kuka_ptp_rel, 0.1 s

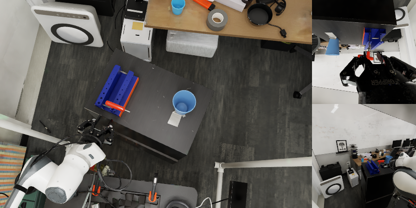R joints 140 79 -62 -156 133 167 -24, 409 138 152, 80 -18 -57, 21 98 0, 46. Camera 244 -86 1257, 23 4 -97, 16 -99 0

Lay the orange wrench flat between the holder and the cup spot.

PTP_REL {A1 -0.08, A2 -0.04, A3 0.01, A4 0.05, A5 0.15, A6 0.04, A7 -0.19}
GRIP(45.5)
